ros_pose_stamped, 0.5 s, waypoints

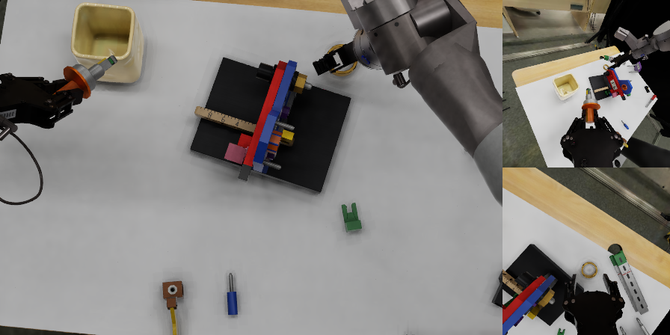R 537 -101 49, 22 13 -97, 52 -86 0, 64. L 400 239 201, 45 -55 -70, -47 -81 35, 18. Camera 149 -7 1087, 20 2 -98, 10 -99 0
right_pose: {position: {x: 0.5375, y: -0.1015, z: 0.0485}, orientation: {x: -0.956, y: -0.265, z: -0.123, w: 0.034}}
right_gripper: {position: 0.0643}
left_pose: {position: {x: 0.4005, y: 0.2390, z: 0.2008}, orientation: {x: 0.906, y: -0.176, z: 0.295, w: 0.249}}
left_gripper: {position: 0.0180}

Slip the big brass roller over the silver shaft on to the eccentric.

right_pose: {position: {x: 0.5461, y: -0.0992, z: 0.0146}, orientation: {x: -0.963, y: -0.236, z: -0.128, w: 0.035}}
right_gripper: {position: 0.0648}
left_pose: {position: {x: 0.4023, y: 0.2381, z: 0.2015}, orientation: {x: 0.905, y: -0.176, z: 0.298, w: 0.250}}
left_gripper: {position: 0.0000}
